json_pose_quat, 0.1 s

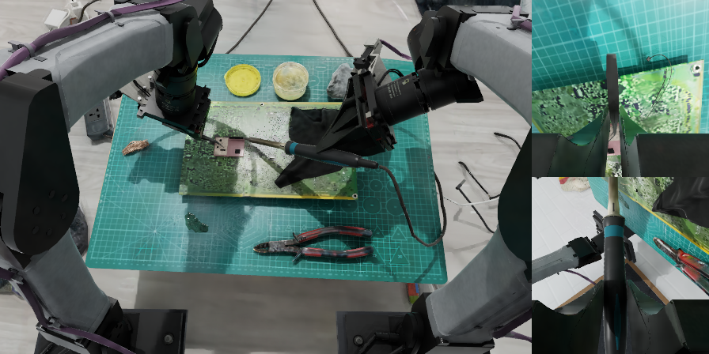R 262 -91 137, -11 83 -55, -21 -56 -80, 21. L 334 125 49, 4 24 -97, 97 -26 -2, 8. Camera 23 -8 631, 36 1 -93, 1 -100 -1
{"right": {"position": [0.262, -0.091, 0.137], "rotation": [0.465, -0.877, 0.068, 0.100], "gripper": 0.021}, "left": {"position": [0.334, 0.125, 0.049], "rotation": [0.082, -0.788, -0.604, -0.088], "gripper": 0.008}}

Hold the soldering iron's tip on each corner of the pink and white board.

{"right": {"position": [0.263, -0.089, 0.142], "rotation": [0.481, -0.872, 0.041, 0.081], "gripper": 0.000}, "left": {"position": [0.334, 0.125, 0.050], "rotation": [0.081, -0.788, -0.604, -0.088], "gripper": 0.000}}
